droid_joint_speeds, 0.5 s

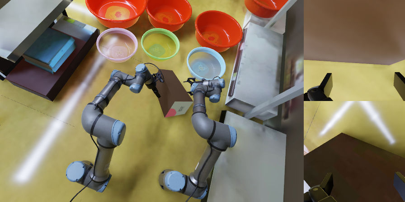R joints -102 -135 -73 -66 141 39, 736 -383 118, 12 76 -64, -75 -35 -56, 88. L joints -106 -126 -74 -67 59 43, 625 -153 150, -11 -50 -86, -85 -40 35, 88. Camera 9 -20 1369, 41 -7 -91, 9 -99 12

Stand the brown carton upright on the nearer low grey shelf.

[0.04, 0.04, -0.10, 0.11, 0.00, 0.06, 0.00, -0.04, -0.09, 0.11, 0.02, 0.01, -0.05, 0.00]
